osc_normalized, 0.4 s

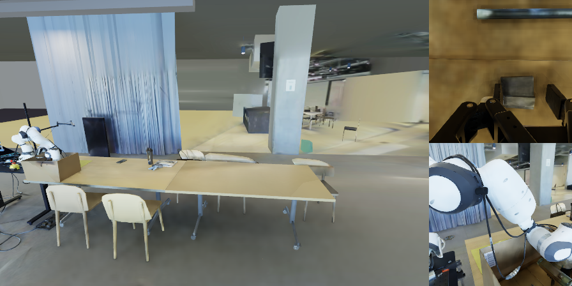R 650 -203 27, -2 2 -100, -7 100 2, 56. Camera 2949 -2300 1130, -14 95 -27, 99 14 0

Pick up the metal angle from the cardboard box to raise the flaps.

[0.001, 0.001, 0.000, 0.000, 0.000, 0.000, -0.25]
